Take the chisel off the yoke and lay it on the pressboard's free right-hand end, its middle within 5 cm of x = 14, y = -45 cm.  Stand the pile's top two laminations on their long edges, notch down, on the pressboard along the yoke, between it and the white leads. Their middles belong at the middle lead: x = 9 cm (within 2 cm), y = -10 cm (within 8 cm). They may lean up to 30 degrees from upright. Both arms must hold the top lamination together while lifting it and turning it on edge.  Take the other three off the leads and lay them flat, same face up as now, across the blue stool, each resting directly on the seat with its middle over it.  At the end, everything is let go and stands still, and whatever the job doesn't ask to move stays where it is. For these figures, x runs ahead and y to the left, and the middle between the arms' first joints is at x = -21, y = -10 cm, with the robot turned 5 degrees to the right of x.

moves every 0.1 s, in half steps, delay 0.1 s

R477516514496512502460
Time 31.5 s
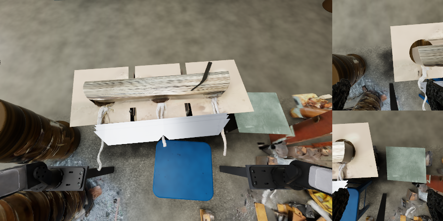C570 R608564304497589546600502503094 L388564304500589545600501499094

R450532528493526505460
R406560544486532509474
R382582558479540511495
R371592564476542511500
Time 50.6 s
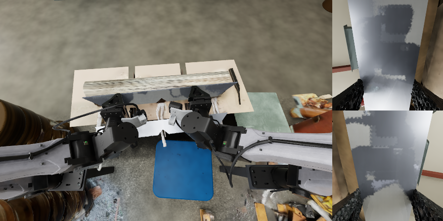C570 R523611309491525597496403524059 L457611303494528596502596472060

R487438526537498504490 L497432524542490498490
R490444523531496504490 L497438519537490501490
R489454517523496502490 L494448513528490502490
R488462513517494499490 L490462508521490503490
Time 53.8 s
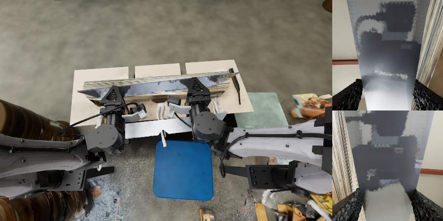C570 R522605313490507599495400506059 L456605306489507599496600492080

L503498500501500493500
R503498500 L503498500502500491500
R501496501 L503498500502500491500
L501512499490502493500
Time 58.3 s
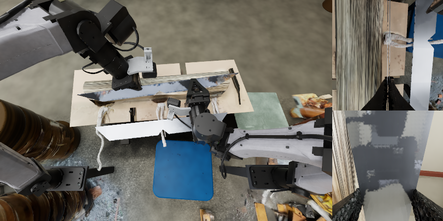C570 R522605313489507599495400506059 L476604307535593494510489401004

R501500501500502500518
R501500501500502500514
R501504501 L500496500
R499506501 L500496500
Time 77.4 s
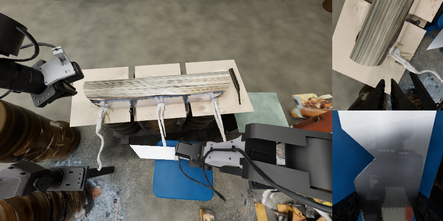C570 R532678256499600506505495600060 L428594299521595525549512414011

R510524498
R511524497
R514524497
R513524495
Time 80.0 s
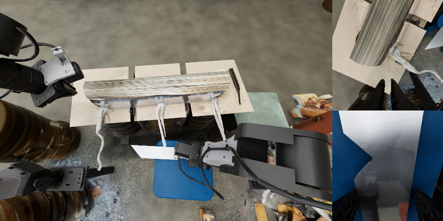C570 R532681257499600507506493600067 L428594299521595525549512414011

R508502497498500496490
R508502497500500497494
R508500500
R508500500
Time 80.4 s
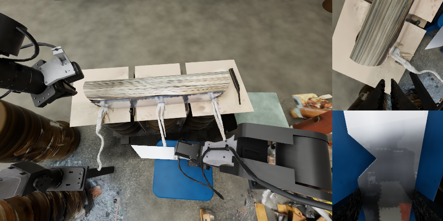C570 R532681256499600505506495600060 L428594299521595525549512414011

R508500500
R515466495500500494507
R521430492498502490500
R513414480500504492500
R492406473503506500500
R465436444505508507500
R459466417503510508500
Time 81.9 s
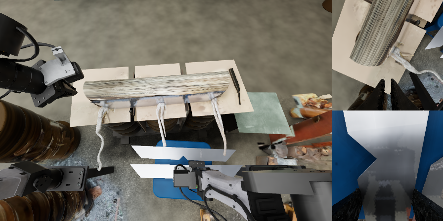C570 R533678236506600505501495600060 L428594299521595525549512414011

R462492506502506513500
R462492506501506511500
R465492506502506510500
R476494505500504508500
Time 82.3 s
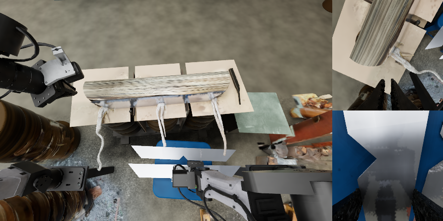C570 R530677236502600505503495600060 L428594299521595525549512414011

R489496506
R500498506
R503498503
R503498500
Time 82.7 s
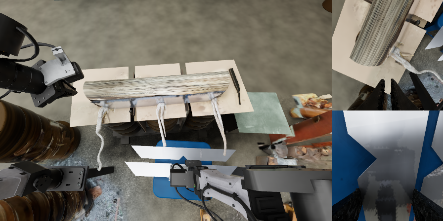C570 R528677236500600505505495600060 L428594299521595525549512414011

R503498500
R503498500
hold
R503498500
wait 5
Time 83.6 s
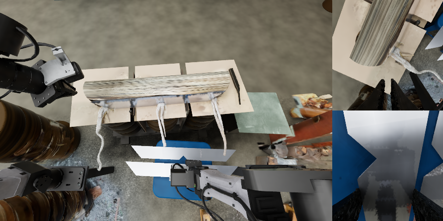C570 R528677236501600505505495600060 L428594299521595525549512414011

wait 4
R497504500
R494512500
R494514500
R497518500
R500522500
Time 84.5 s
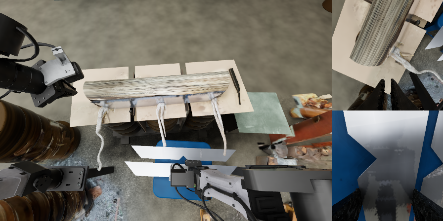C570 R527677236499600505505495600060 L428594299521595525549512414011

R503526500
R508530500
R511532499
R514534499501500493500
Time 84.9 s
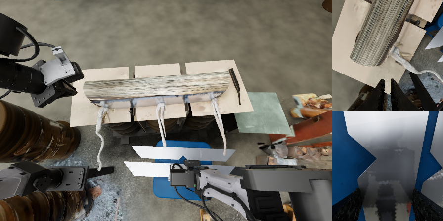C570 R526678236498600505505495600060 L428594299521595525549512414011

R514530499501500493500
R511526499501500493500
R511522499
R510522498
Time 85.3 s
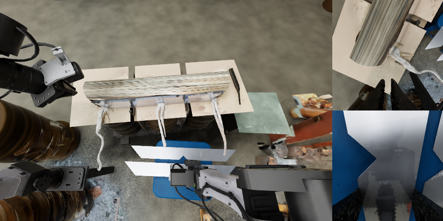C570 R527679237499600505505495600060 L428594299521595525549512414011

R506518500
R500510500
R494504500
R493504499
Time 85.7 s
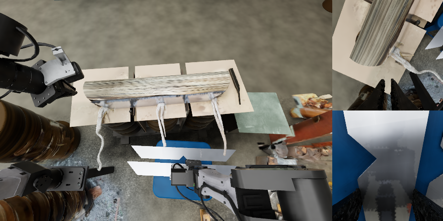C570 R529681237501600506504494600060 L428594299521595525549512414011

R496504499
R497504500
R497504500
R497504500499502501514
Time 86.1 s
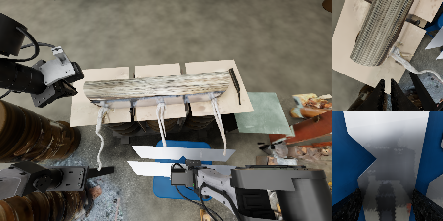C570 R529681237502600506504494600060 L428594299521595525549512414011

R497504500499502501506
R497504497
R497504492
R497504494
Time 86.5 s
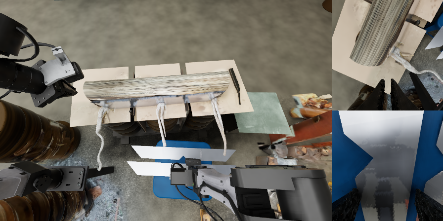C570 R529681238502600507505493600066 L428594299521595525549512414011

R497504494
R497504494
R497504494497500503491
R496504496497500503491
R497504497500500503494
R497502500
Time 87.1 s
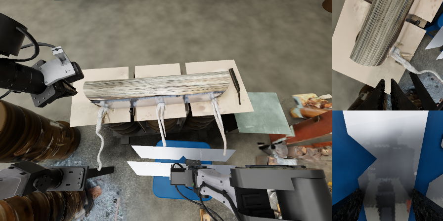C570 R529681237502600505505495600060 L428594299521595525549512414011

R497502500
R497502500
R504466498501502499507
R511428497501502496500
R505412483501504499500
R499402469501504501500
R502432445
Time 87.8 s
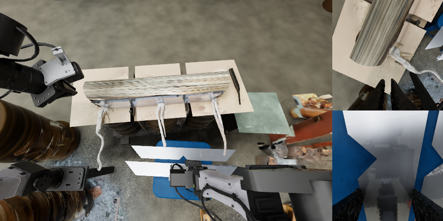C570 R526674235499600505507495600060 L428594299521595525549512414011

R512464427501504496500
R514480426501504496500
R507496433
R503508446501504496500
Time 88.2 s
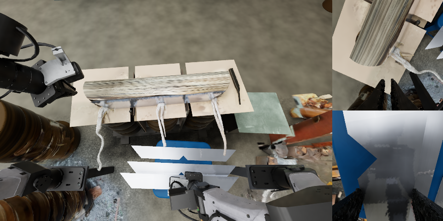C570 R526671222497600505505496600060 L428594299521595525549512414011

R507516457
R513526477503502494500
R514524491501500496500
R507518501
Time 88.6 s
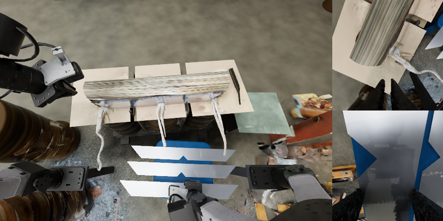C570 R526676216499600505506495600060 L428594299521595525549512414011

R504514501
R504510501
R504506501
R506508503
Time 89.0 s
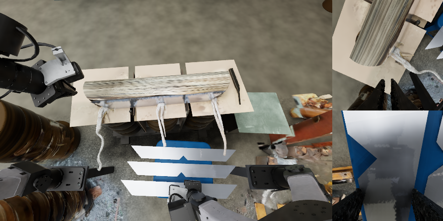C570 R526679216498600505506495600060 L428594299521595525549512414011

R506510503
R507506501
R509506502501498496500
R507504501
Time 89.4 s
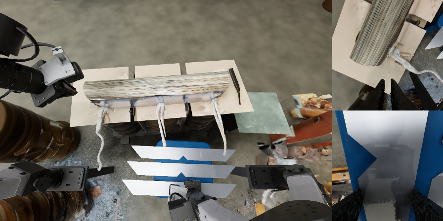C570 R526681216499600505506495600060 L428594299521595525549512414011

R506504503
R506500503
R506498503
R507498501
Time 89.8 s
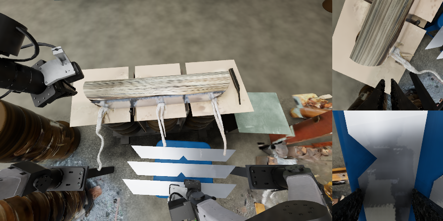C570 R526681216499600505505495600059 L428594299521595525549512414011

R507498501
R507496501
R506498503
R506498503
R506498503
R507498501
R507498501
R507498501
R506498503
R506498503
R506498503
R506498500
R504498501
R504498501
R503498503
hold
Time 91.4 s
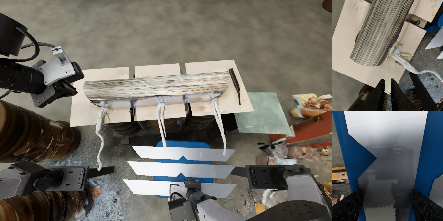C570 R527681217500600505505495600059 L428594299521595525549512414011

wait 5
R503498500501500499514
R503498500501500499510
R501498499500500500506
R500500494
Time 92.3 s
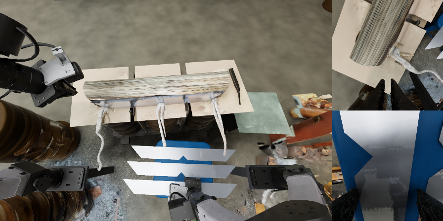C570 R527681218500600507505493600070 L428594299521595525549512414011

R500500494
R500500494
R506470497500500497500
R514438502501500493500
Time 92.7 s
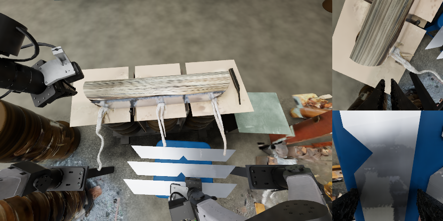C570 R528681218502600507505493600070 L428594299521595525549512414011

R509390502
R500354500
R491372498499500504500
R489406498499500507500
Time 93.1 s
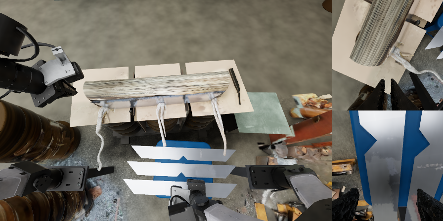C570 R528662217502600506505494600070 L428594299521595525549512414011

R493454499
R492480500
R486486498
R481488497499500507500
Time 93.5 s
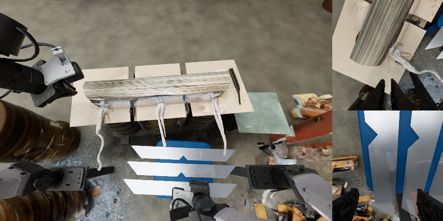C570 R530658218504600507505493600070 L428594299521595525549512414011

R479488497499500507500
R477488495499500507500
R477488495499500507500
R481490497499500507500
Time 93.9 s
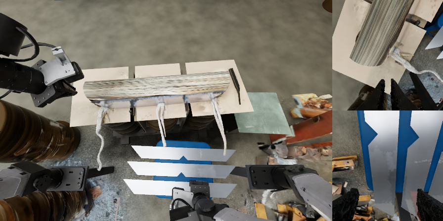C570 R528657217503600507505493600070 L428594299521595525549512414011

R489492498
R493496499
R496500499
hold
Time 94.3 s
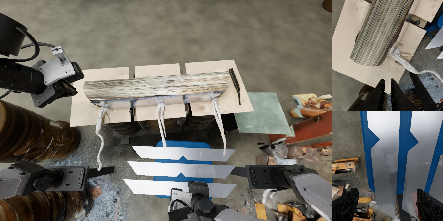C570 R527656217501600506505494600070 L428594299521595525549512414011

hold
hold
hold
hold
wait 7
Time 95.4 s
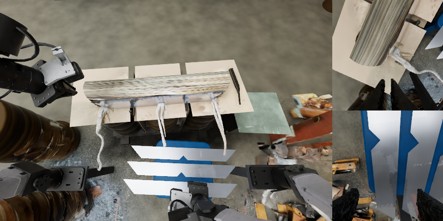C570 R527656217501600506505494600070 L428594299521595525549512414011

done
